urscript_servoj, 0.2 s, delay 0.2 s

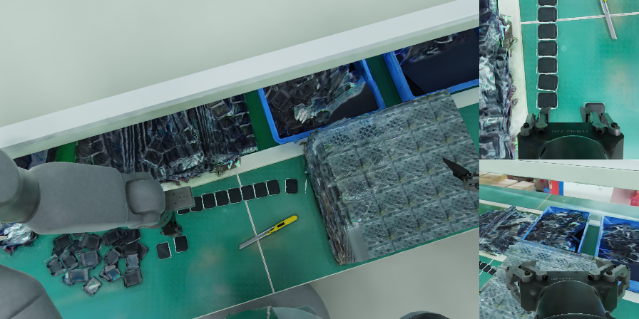R joints -143 48 112 122 54 -31 -48, 304 -458 329, 75 30 -58, 39 -92 3, 102. L joints 136 71 -52 -114 -84 20 3, 323 117 33, 0 -14 -99, -100 0 0, 50. Camera 145 5 1157, 25 -5 -97, -21 -98 0
servoj([-2.5006, 0.8302, 1.9485, 2.1334, 0.9448, -0.5368, -0.8419]) # right
rq_move(0) # right
servoj([2.3790, 1.2431, -0.9038, -1.9850, -1.4574, 0.3556, 0.0530]) # left
rq_move(131) # left

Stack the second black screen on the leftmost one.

servoj([2.3869, 1.2604, -0.9155, -1.9231, -1.4544, 0.3519, 0.1029]) # left
rq_move(128) # left
